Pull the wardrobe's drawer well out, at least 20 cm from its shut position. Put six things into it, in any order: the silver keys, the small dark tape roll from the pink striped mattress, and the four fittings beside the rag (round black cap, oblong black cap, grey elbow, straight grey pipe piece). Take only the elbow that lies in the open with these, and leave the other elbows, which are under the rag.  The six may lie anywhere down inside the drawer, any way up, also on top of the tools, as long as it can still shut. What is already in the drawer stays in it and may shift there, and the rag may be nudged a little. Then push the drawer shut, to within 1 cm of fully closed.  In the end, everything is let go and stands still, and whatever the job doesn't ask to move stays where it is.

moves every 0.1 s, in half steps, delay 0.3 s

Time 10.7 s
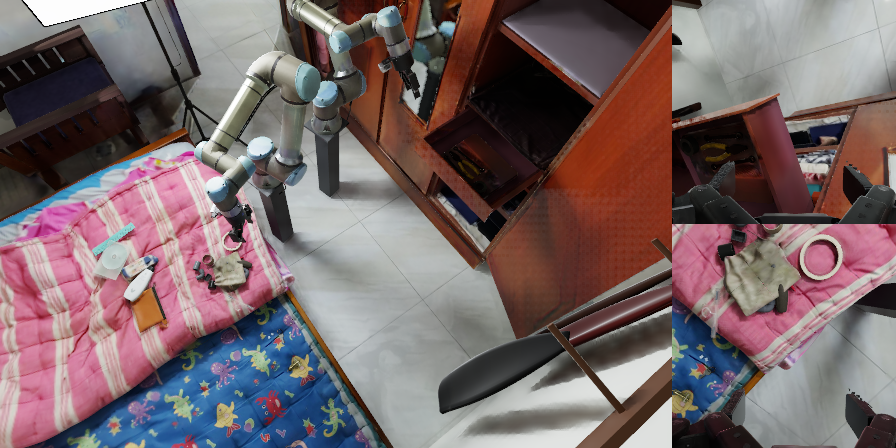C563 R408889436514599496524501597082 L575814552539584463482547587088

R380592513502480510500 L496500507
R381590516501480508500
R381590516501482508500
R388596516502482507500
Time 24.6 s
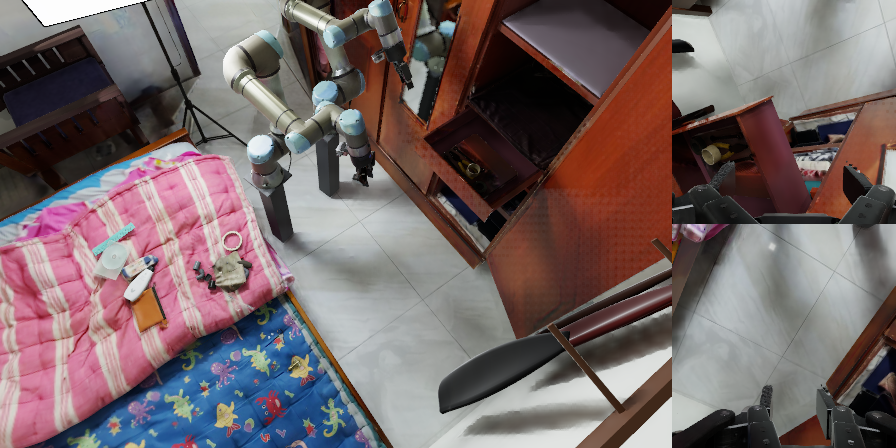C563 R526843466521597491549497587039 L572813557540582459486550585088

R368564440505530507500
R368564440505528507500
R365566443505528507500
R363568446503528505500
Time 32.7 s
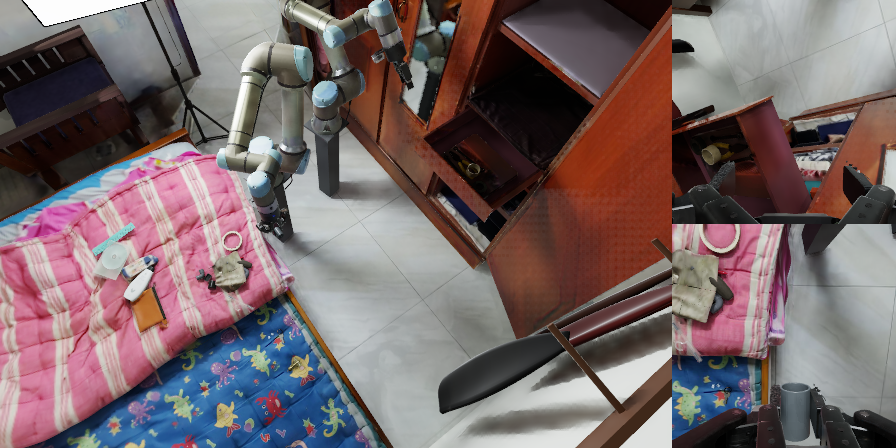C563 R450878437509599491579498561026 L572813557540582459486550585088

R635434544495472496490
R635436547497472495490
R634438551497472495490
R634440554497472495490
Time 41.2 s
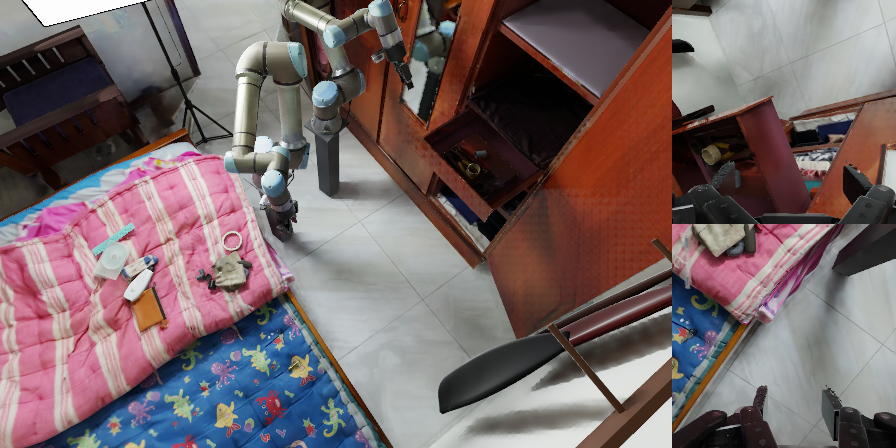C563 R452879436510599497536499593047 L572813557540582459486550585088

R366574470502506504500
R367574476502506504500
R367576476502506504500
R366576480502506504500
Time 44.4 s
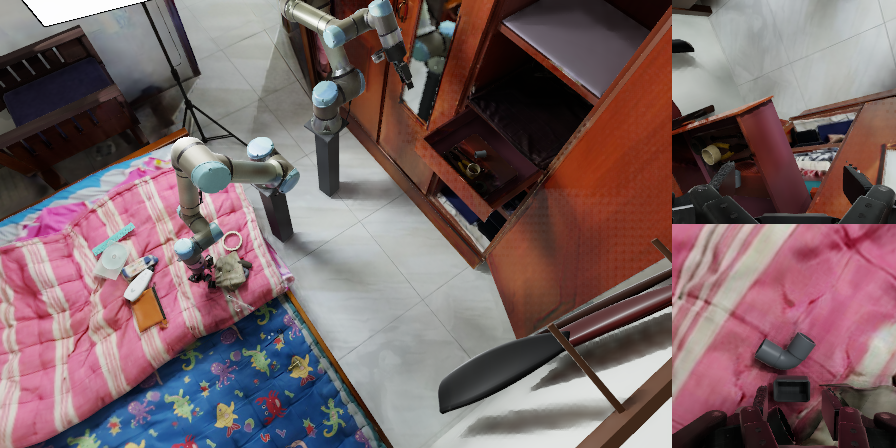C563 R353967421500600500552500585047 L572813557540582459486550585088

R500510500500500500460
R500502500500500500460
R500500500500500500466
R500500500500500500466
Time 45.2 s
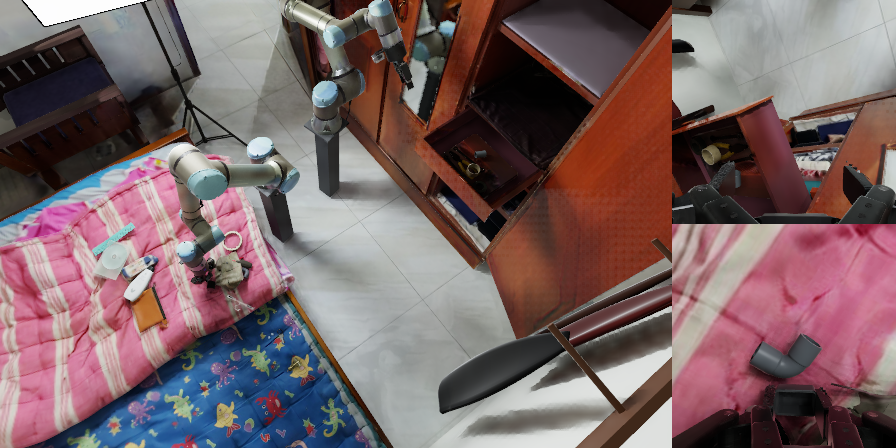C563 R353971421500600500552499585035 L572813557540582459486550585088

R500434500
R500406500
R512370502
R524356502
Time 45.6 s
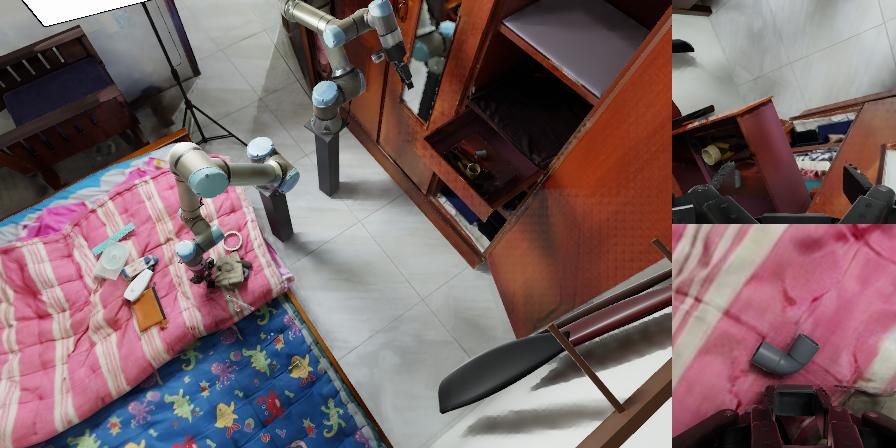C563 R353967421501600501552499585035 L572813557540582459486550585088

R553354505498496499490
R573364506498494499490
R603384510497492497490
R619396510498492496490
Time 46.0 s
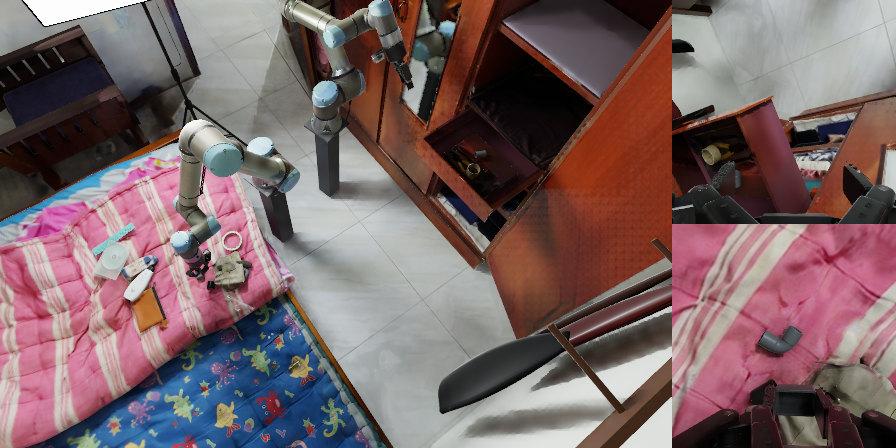C563 R357942421501600500552499585035 L572813557540582459486550585088

R630410512497492495490
R632412510498492496490
R633416514498492496490
R635416513498490496490
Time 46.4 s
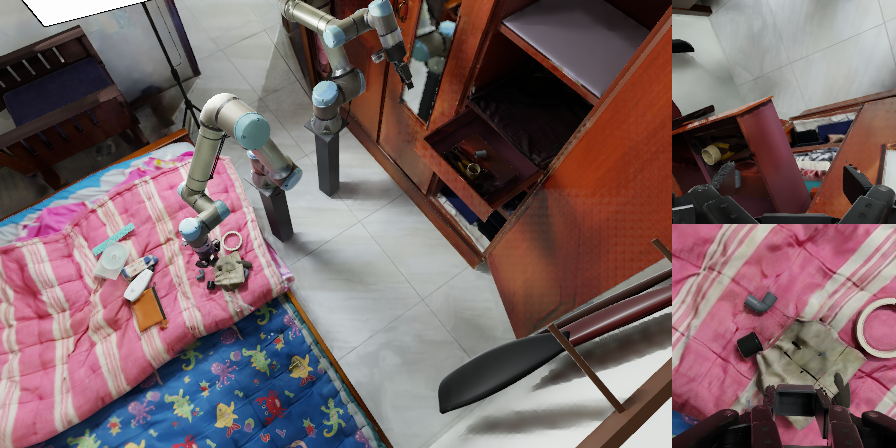C563 R377922423503600499547499588035 L572813557540582459486550585088

R635418516497490495490
R635418516497490495490
R636420521497490495490
R634420523498490496490
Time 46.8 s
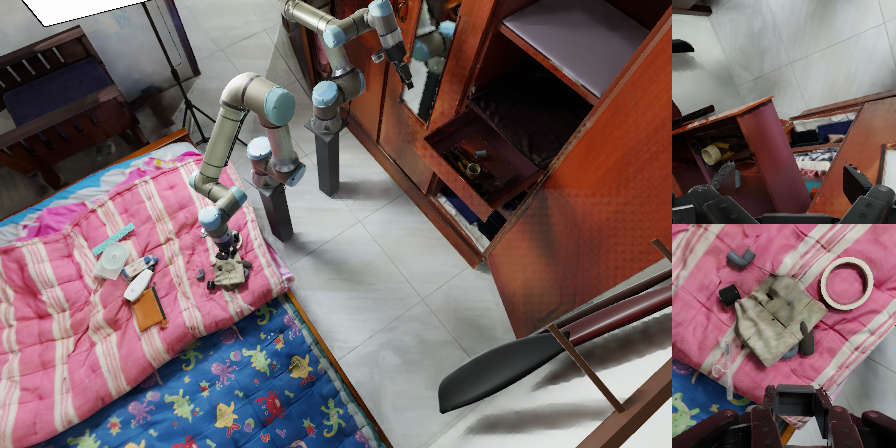C563 R401907425506600498542499591035 L572813557540582459486550585088

R635420526498492496490
R635422526498492496490
R635424531497492495490
R634424533497490495490
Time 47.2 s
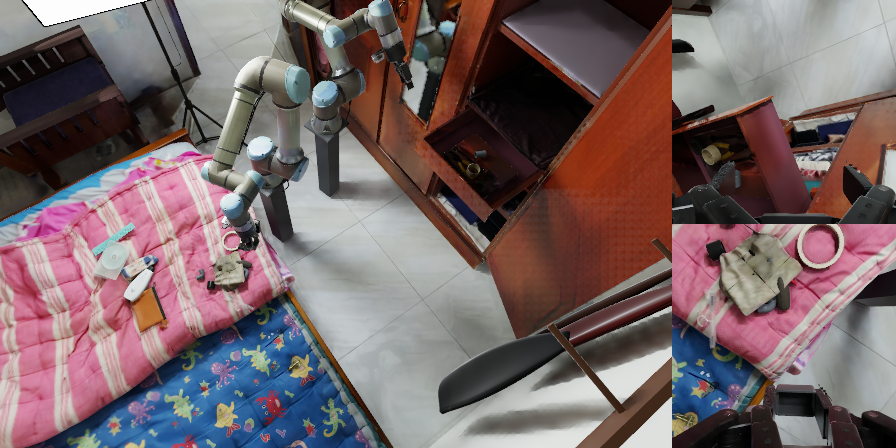C563 R425892430509600498537499593035 L572813557540582459486550585088

R636426537497490495490
R636428537499490494490
R636430543499492494490
R634430546499492494490
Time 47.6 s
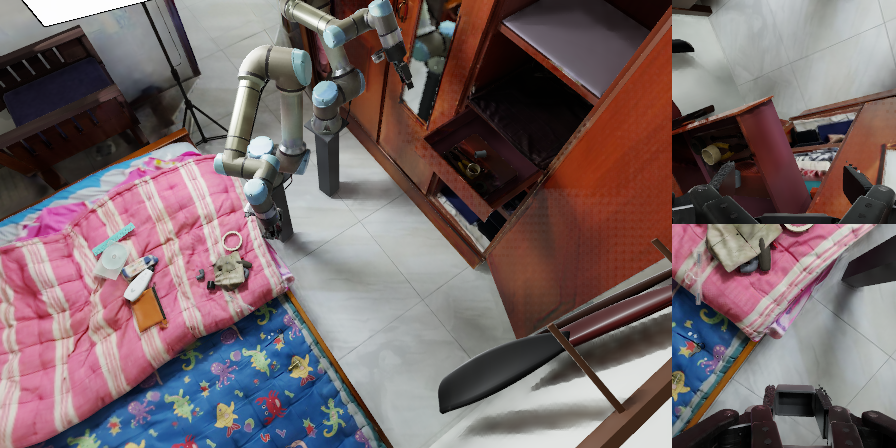C563 R450879435512599496531500595035 L572813557540582459486550585088

R635432550497492495490
R634434551497492495490
R634434554499492494490
R635436557499492494490
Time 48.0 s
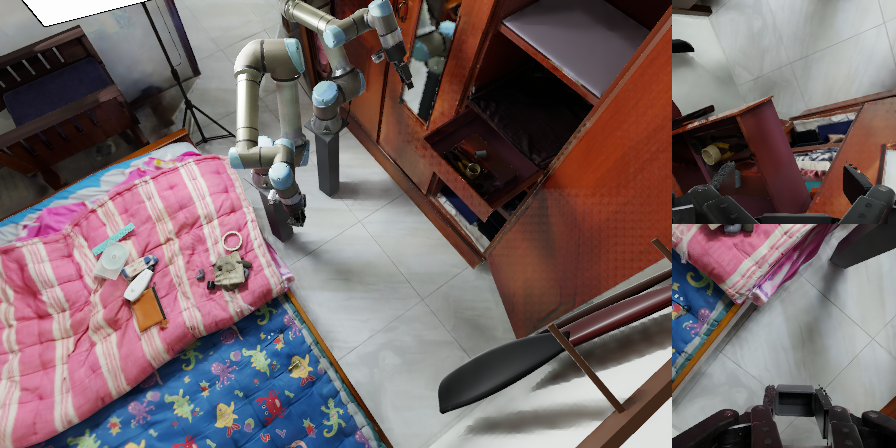C563 R474866443516599497526499596035 L572813557540582459486550585088

R635438560499490494490
R634442561499490494490
R634440561499492494490
R632440563499492494490
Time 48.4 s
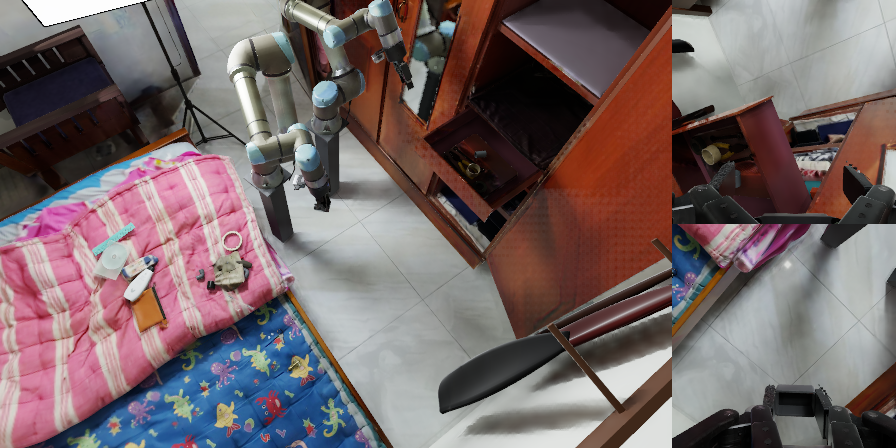C563 R499854453519598496521499598035 L572813557540582459486550585088

R632440563499492494490
R631442562499492494490
R634444561499492494490
R632444563498490496490
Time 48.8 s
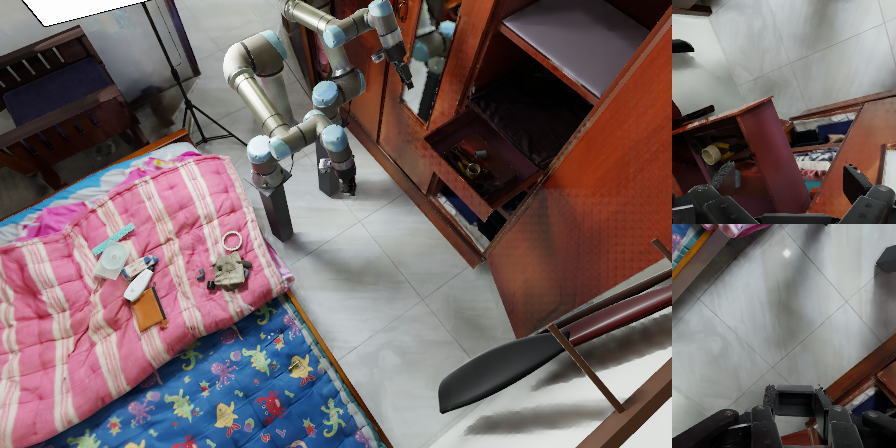C563 R523843465523597497516499599035 L572813557540582459486550585088

R634448564498490496490
R633454566500490497490
R636462568498490499490
R637466567500488500490
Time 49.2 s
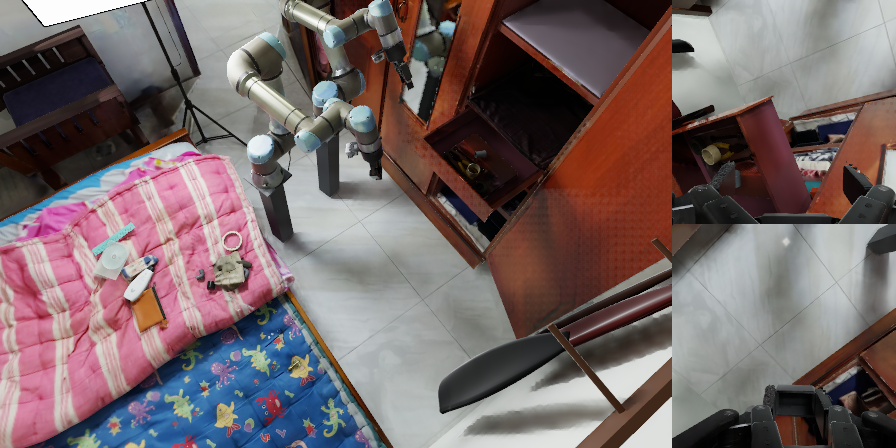C563 R548833476526597498510500600035 L572813557540582459486550585088

R639474571499486502490
R639480571500486503490
R639490574499486504490
R637496572501486506490
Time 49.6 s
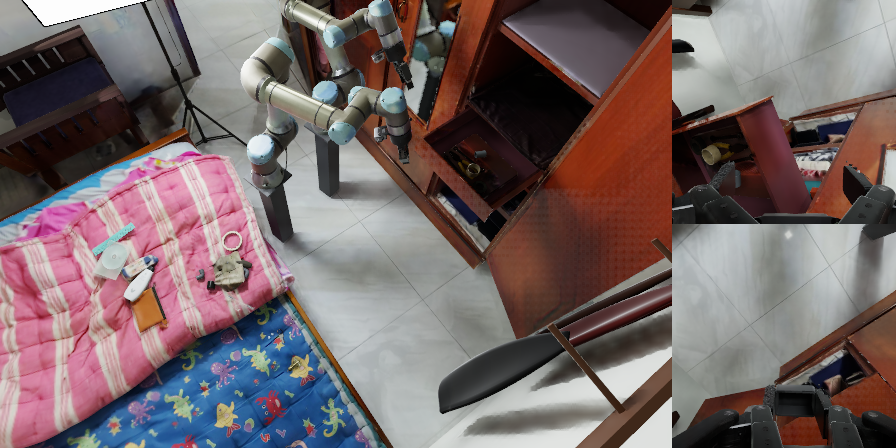C563 R573827488527596500503500600035 L572813557540582459486550585088

R632512570501484506490
R626522568499484507490
R597544552499488504490
R573556537499492504490
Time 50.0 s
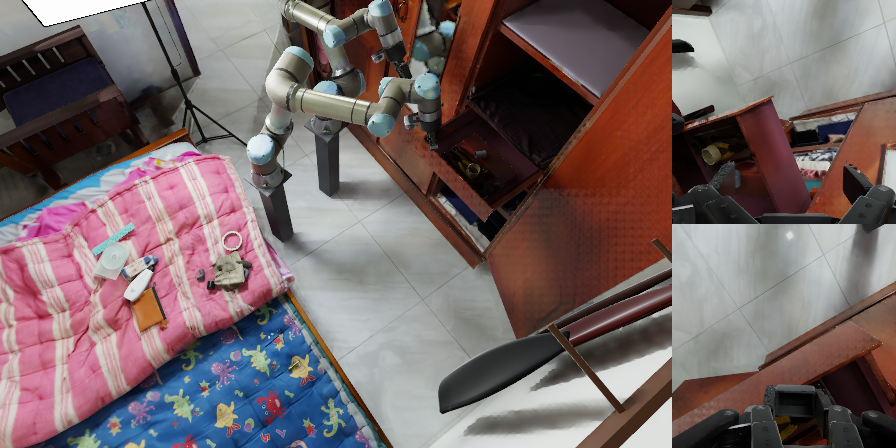C563 R598825501524597502493500600035 L572813557540582459486550585088

R546572520
R537578515
R524584509
R519586505
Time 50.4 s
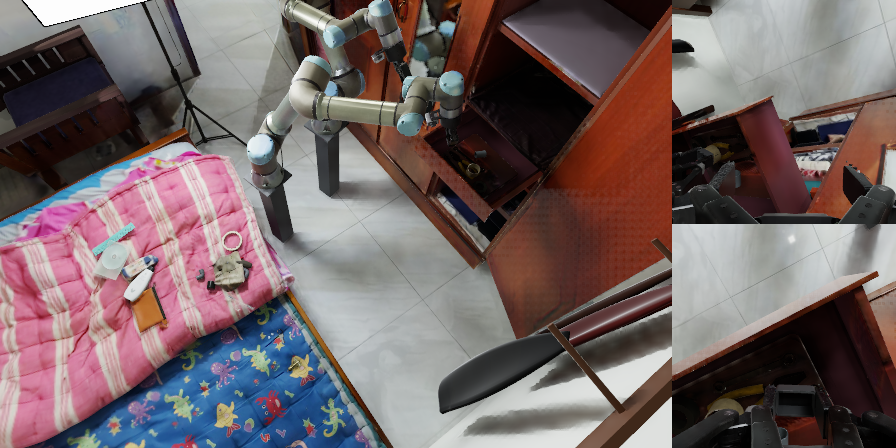C563 R613835508521598503487500599035 L572813557540582459486550585088

R513568503
R509552502
R503526503
R502512501
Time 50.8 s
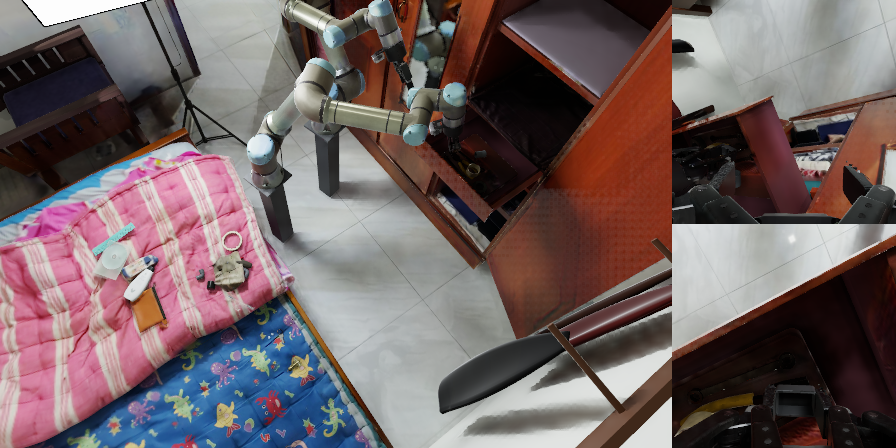C563 R617849509521598503487500599035 L572813557540582459486550585088

hold
hold
R500502503500500500514
R500502503500500500513
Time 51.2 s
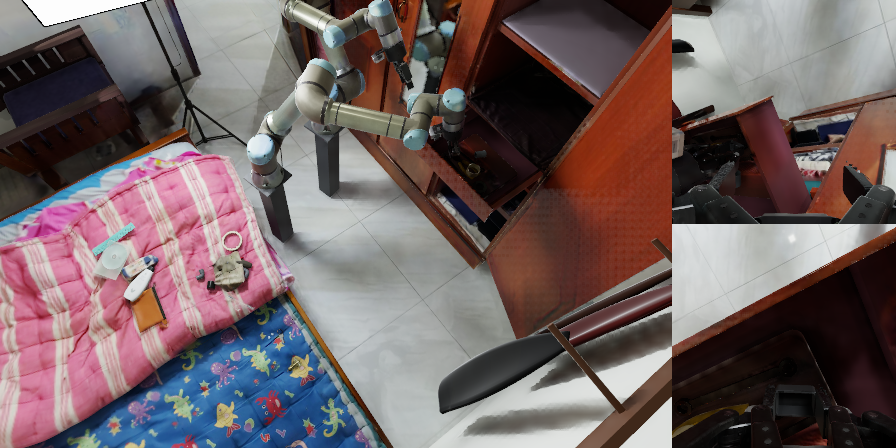C563 R617852510521598503487500599035 L572813557540582459486550585088

R502502501500500500513
R500502500500500500508
hold
hold
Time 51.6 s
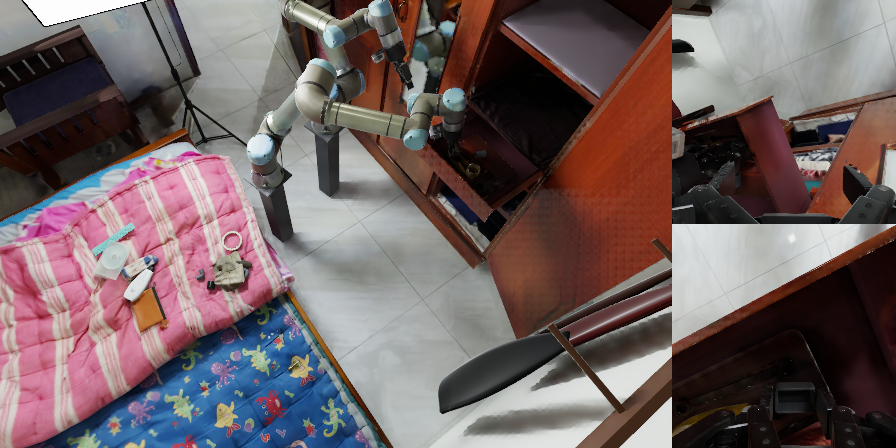C563 R617852510521598503487500599048 L572813557540582459486550585088

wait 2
R496488499
R493474499
R484438497
R478410495
R456386484501502498500
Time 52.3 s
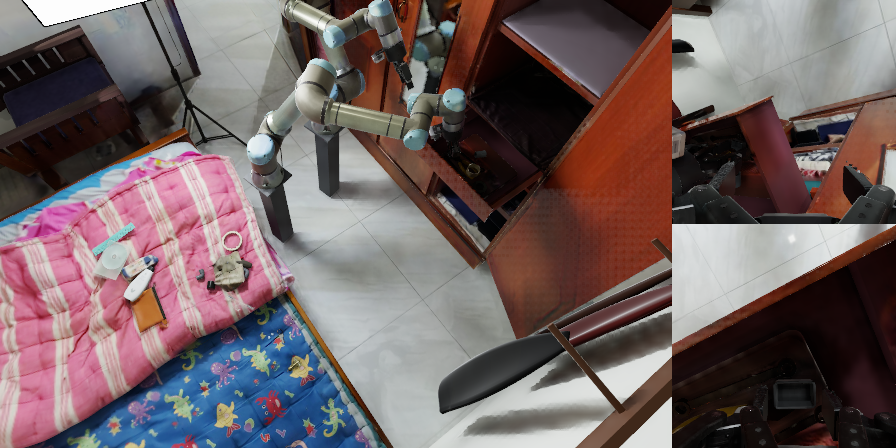C563 R617851510520598503487500599048 L572813557540582459486550585088

R439382476500506497500
R411406457499514494500
R396434447498520493500
R376472434501526493500
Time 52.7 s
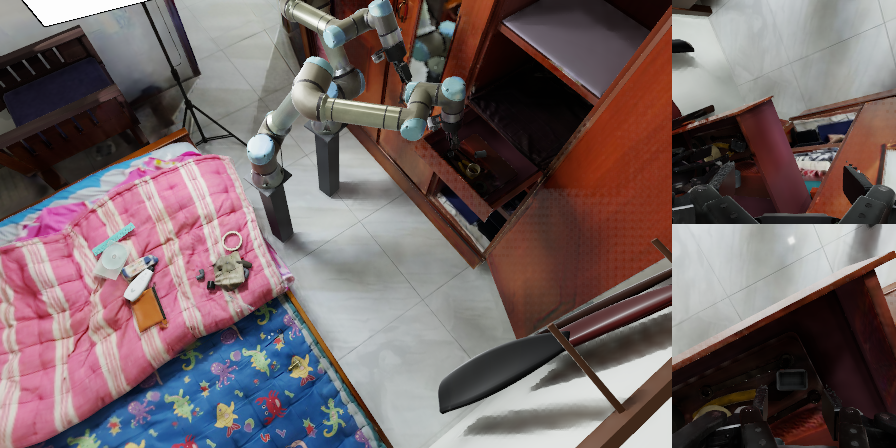C563 R610834508521598503488500599048 L572813557540582459486550585088

R371486430501528493500
R364506426501530493500
R365510427499530494500
R366520430501530496495
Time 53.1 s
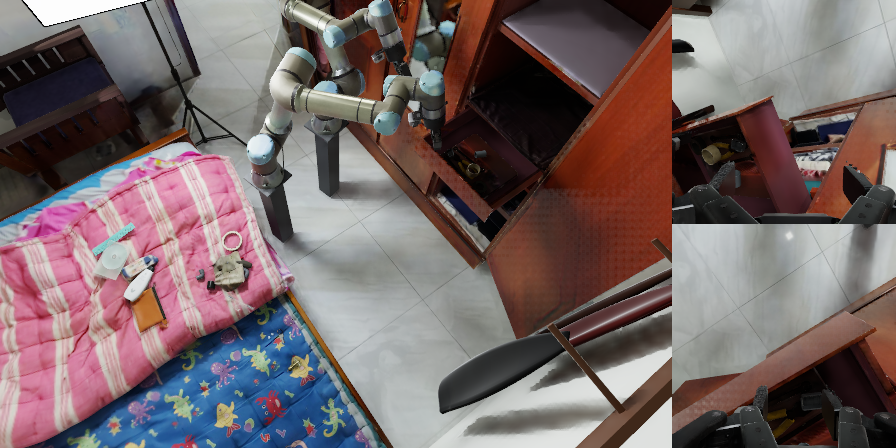C563 R589826497525597499503500600048 L572813557540582459486550585088

R367522432503530497495
R366532433503530500495
R367538434504530501500
R369548436503532503500
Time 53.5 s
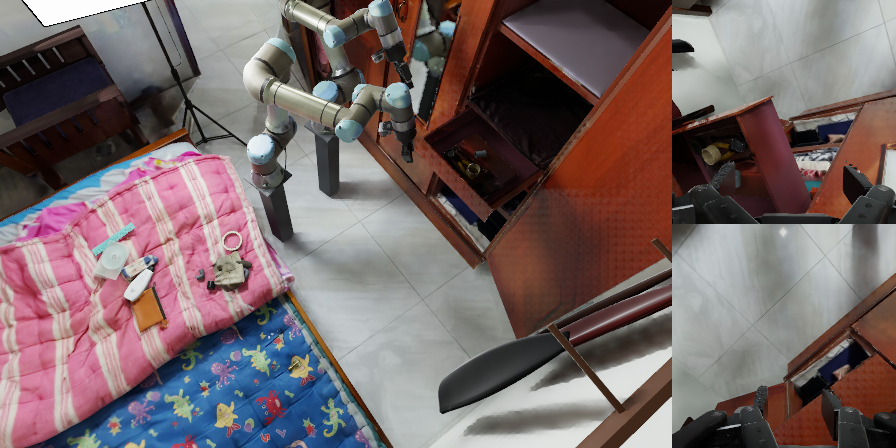C563 R564829484527596495522499598043 L572813557540582459486550585088

R369550438503532503500
R371554440503532505500
R371556440503530505500
R372560438505530507500
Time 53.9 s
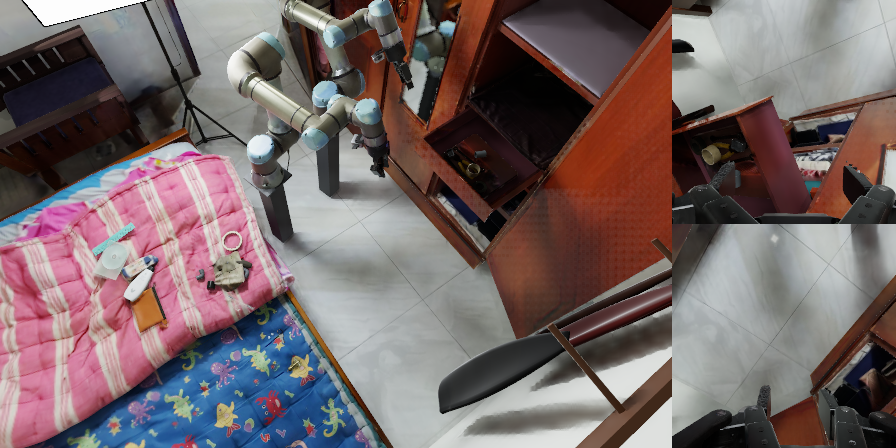C563 R540837472525597491540498591042 L572813557540582459486550585088

R371560440505532504500
R372560441506532505500
R371558443503532505500
R372558441505530507500
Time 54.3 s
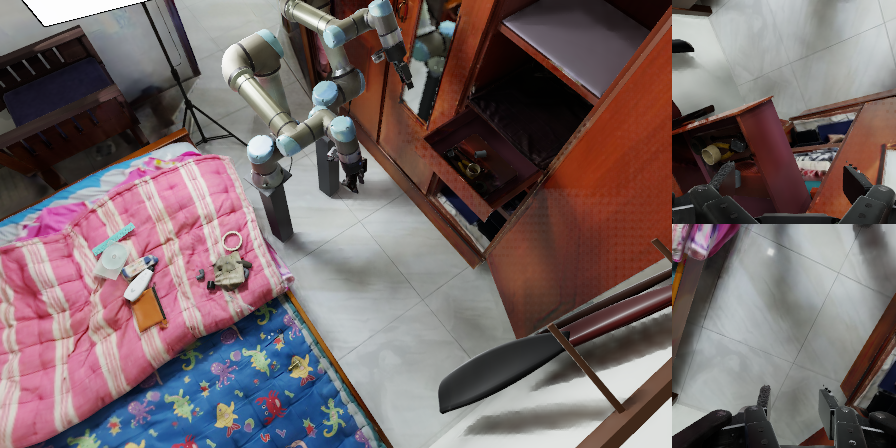C563 R517848461519598490558497582042 L572813557540582459486550585088

R369560441503530505500
R370562444505530504500
R370562447505530504500
R369562451505532504500
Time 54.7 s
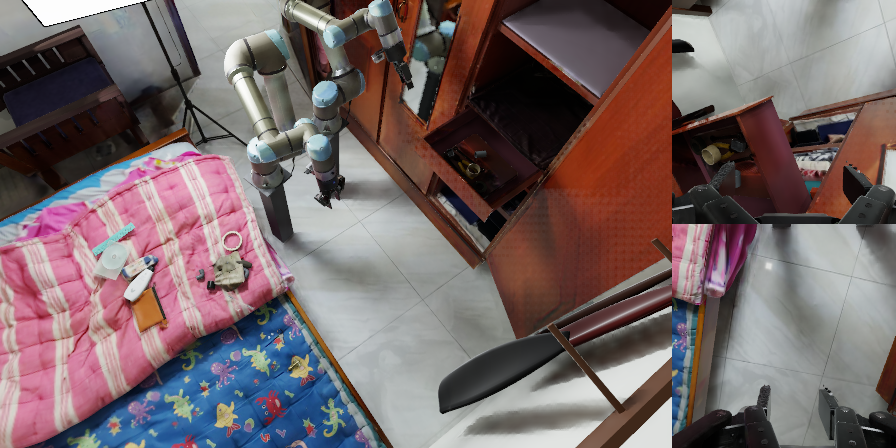C563 R493859451514599490573497569042 L572813557540582459486550585088

R369564454505530504500
R367564457505530504500
R368566458505528504500
R367566463505530504500
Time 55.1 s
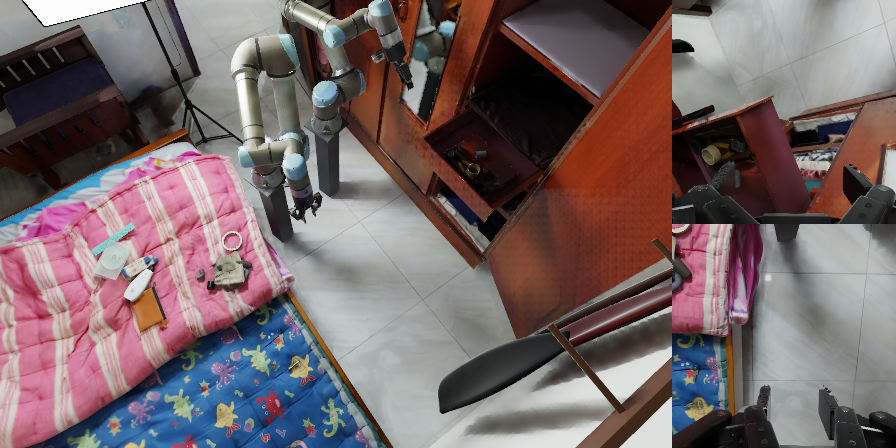C563 R469870442509599490585497553042 L572813557540582459486550585088

R367568466505530504500
R365568469505530504500
R365570472505528504500
R365570474504528501500
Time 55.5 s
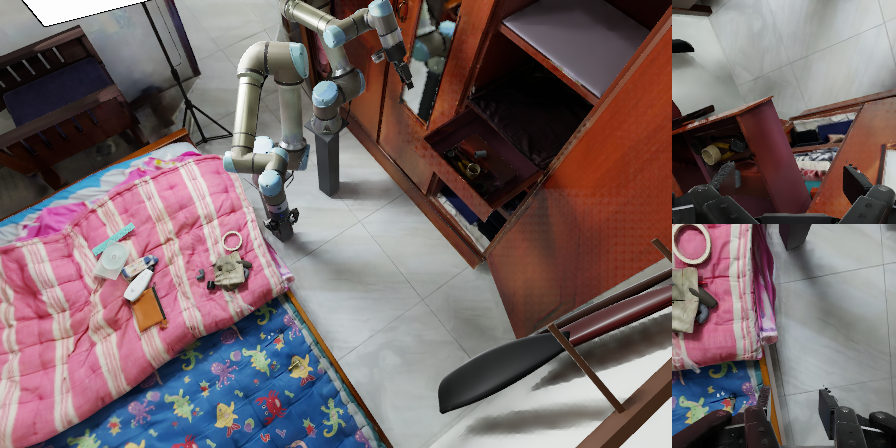C563 R445882435505600492593498536042 L572813557540582459486550585088

R366572477504528501500
R366572480504528501500
R366572483504526501500
R365572487504526501500
